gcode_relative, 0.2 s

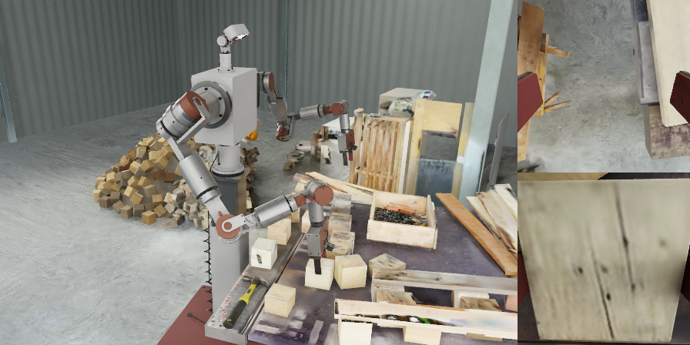R 456 -263 75, 13 0 -99, -1 -100 0, 84. L 428 662 170, 16 -3 -99, -17 -99 0, 84. Base. Head 0 57. Camera 684 -1696 950, -29 89 -34, 95 31 0

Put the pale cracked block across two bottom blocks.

T1 G91 G1 X0.6 Y0.4 Z1.7 A-0.2 B0.0 C0.0 S67.9
